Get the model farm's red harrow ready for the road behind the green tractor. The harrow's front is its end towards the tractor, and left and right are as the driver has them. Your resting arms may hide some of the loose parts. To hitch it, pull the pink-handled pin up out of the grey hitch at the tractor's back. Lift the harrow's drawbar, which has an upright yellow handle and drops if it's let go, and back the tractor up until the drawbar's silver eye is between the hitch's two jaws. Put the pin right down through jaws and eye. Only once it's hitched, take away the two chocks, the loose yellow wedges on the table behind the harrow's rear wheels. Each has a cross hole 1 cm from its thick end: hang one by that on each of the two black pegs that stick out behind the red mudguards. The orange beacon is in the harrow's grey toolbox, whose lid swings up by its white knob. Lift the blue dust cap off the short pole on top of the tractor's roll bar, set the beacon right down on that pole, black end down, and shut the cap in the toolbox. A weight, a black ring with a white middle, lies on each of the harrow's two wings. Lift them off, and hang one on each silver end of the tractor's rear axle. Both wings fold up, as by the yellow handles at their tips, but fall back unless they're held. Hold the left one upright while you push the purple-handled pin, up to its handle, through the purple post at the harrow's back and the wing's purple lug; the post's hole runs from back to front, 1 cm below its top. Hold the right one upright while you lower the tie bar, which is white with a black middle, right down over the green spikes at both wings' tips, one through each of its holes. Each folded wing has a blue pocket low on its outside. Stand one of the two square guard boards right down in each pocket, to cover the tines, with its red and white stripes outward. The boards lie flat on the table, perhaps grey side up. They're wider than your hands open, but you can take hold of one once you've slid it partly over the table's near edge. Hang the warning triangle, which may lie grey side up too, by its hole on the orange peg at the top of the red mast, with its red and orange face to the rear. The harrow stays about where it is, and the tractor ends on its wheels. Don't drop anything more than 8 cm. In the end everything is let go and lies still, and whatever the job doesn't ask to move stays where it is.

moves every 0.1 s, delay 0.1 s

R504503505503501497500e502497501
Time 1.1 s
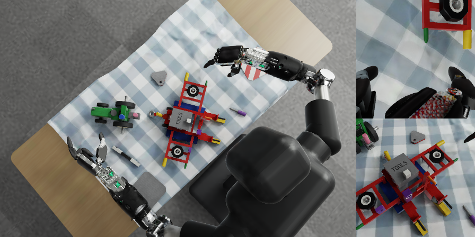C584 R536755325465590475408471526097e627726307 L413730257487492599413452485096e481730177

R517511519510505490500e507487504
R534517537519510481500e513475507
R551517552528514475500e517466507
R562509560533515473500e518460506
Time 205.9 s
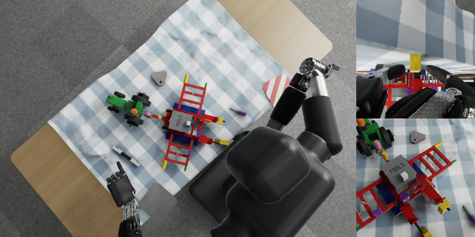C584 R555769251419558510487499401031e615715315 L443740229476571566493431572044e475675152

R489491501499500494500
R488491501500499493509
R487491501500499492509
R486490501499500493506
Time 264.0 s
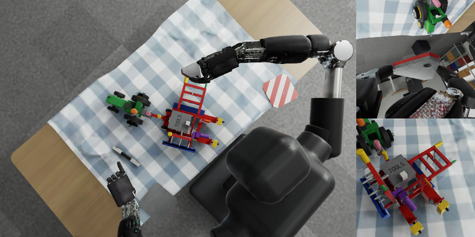C584 R512701309422563505464461415061e613683317 L443740229476572566493431572042e475673155

hold
hold
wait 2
L502494506499503505505
L505488513498505511505
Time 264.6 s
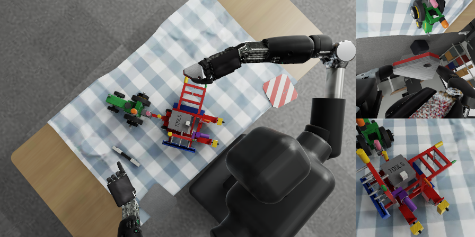C584 R513700308422562504464461415061e615682317 L443740229476572566494432573042e475673155

L508482518498507515506
L509480520497508516506
L509479521497508517507
L510479521498508517505
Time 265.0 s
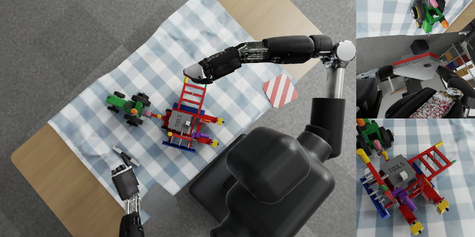C584 R513700308422562504464461415061e615682317 L446733236467569565516436575046e475671156

L511480522498509517506
L511481522498509517506
L511481522498509517507
L511481522498509516505
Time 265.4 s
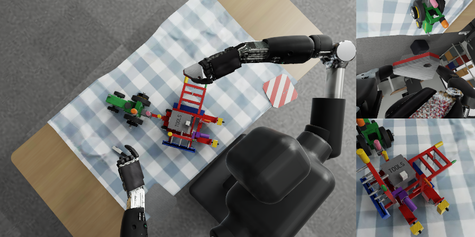C584 R513700308422562504464461415061e615682317 L451725245458561567543448574051e474670158

L511481522499509516506e497501506
L512481522500510517505e497502506
L512485520499510516506
L513484521499510516506
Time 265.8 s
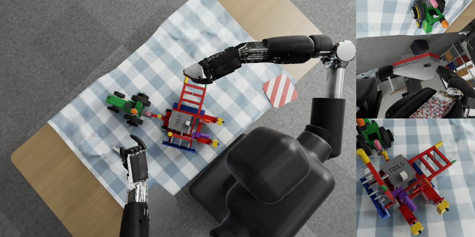C584 R513700308422562504464461415061e615682317 L455718252454552572562461568054e473670161

L513483522500510516507
L513484522501511516506
L512485522501512516506
L513486522501511515505
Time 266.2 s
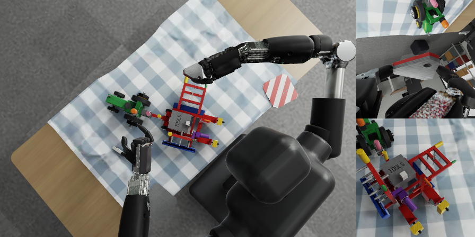C584 R513700308422562504464461415061e615682317 L460712261454541579579478558058e472669165

L513486522502512515506
L513487521502513515506
L513488521503513514506
L514489521504513513505
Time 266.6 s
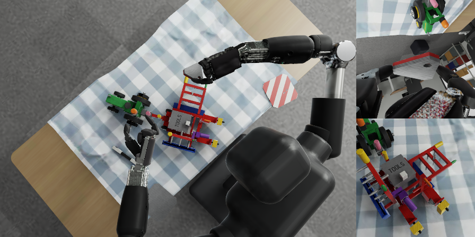C584 R513700308422562504464461415061e615682317 L465706269461529587591495542062e471668171

L515490521504513513506e496504515
L515491521505513513506e496505516
L515494520506513512507
L517494521506513512506
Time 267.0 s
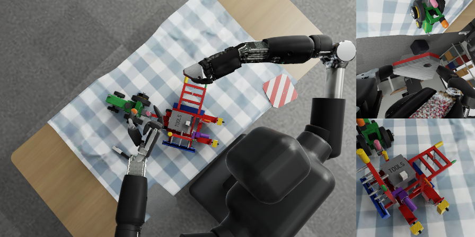C584 R513700308422562504464461415061e615682317 L471702278474516595596511524066e469669178

L519495522508513512507
L520496522510513512506
L521500521511512510508
L522502521512511509507e497521523
